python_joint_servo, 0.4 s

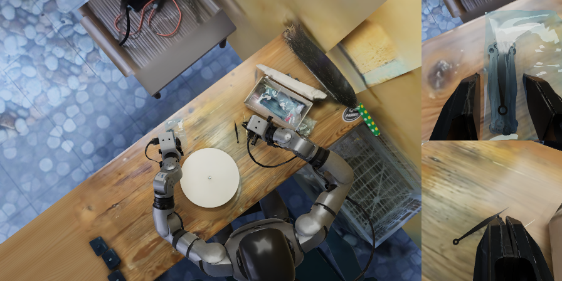R joints -58 -61 45 -5 71 42 8, 357 -83 67, 52 56 -65, 73 -68 -1, 2. L joints -52 48 -20 11 -78 67 33, 388 179 16, 62 -8 -78, -11 -99 1, 37. Camera 291 63 1175, 5 -2 -100, -30 -95 0
right.servo_j([-1.020, -1.062, 0.782, -0.088, 1.239, 0.729, 0.147])
right.gripper.move(0.002)
left.servo_j([-0.911, 0.842, -0.350, 0.186, -1.361, 1.163, 0.570])
left.gripper.move(0.037)

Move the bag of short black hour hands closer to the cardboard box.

left.servo_j([-0.903, 0.834, -0.375, 0.192, -1.324, 1.135, 0.542])
left.gripper.move(0.013)
